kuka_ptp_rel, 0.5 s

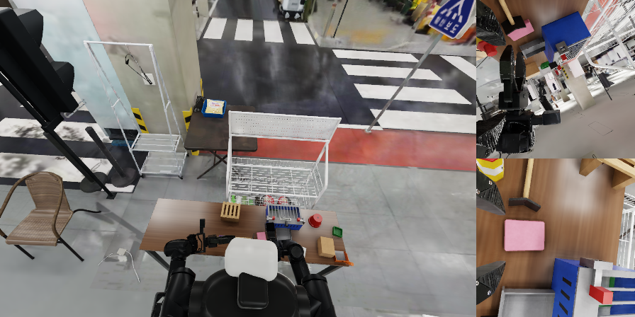R joints 4 -18 11 -126 -95 78 -83, 333 -130 63, 42 6 -91, 14 -99 0, 66. L joints 9 15 7 -113 45 73 -56, 316 36 172, 19 -98 -4, -42 -12 90, 92. Camera -51 58 1303, 64 0 -77, 4 -100 3

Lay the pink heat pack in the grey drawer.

R: PTP_REL {A1 -3.10, A2 -4.68, A3 5.98, A4 3.55, A5 4.02, A6 -7.35, A7 6.04}
R: GRIP(65.7)
L: GRIP(91.8)
